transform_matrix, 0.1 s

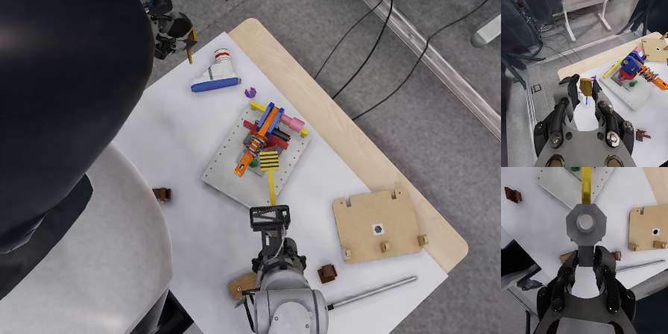R 241 -153 157, 29 39 -87, 81 -59 0, 28. L 374 271 250, 80 -37 -47, -42 -91 0, 21. Camera 142 -192 1115, 17 20 -96, 76 -65 0
right matrix: 0.514 0.808 0.289 0.241 0.707 -0.590 0.390 -0.153 0.486 0.004 -0.874 0.157; gripper: 0.028
left matrix: 0.430 -0.420 0.799 0.374 -0.198 -0.908 -0.370 0.271 0.881 0.001 -0.474 0.250; gripper: 0.021

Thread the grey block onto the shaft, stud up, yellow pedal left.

right matrix: 0.258 0.953 0.158 0.248 0.837 -0.302 0.456 -0.116 0.482 0.015 -0.876 0.163; gripper: 0.000
left matrix: 0.429 -0.420 0.799 0.373 -0.200 -0.907 -0.370 0.271 0.881 -0.001 -0.473 0.250; gripper: 0.000
